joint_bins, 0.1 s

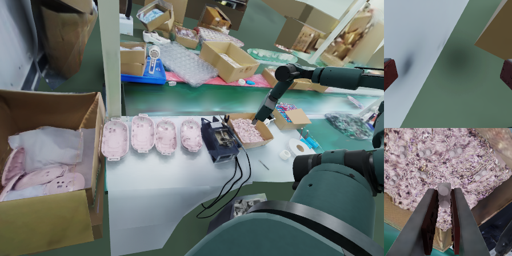R joints 54 -2 121 83 92 -62 -24, 391 -790 124, 0 -1 -100, -27 96 0, 9. L joints -84 -90 106 -104 20 45 -21, 512 396 -186, 55 -1 -84, -1 -100 0, 86. Base. Head -47 55. Camera 290 -38 641, 32 -62 -72, -68 -68 28

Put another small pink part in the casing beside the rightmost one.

130 127 131 128 127 123 128 0 128 128 128 128 128 128 128 255 128 128 128 128 128
